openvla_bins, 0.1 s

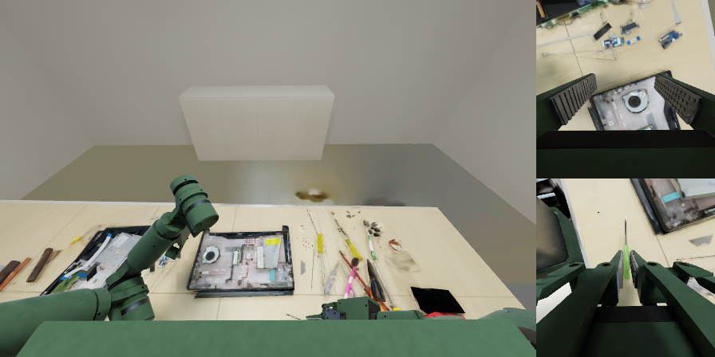R 127 423 534, -46 54 70, 33 -63 70, 10. L -292 234 647, -31 64 71, 31 -64 71, 84. Base. Camera 724, -1 -75 -66

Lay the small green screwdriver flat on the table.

134 128 131 128 128 128 12 128 128 128 128 128 128 255 128 128 128
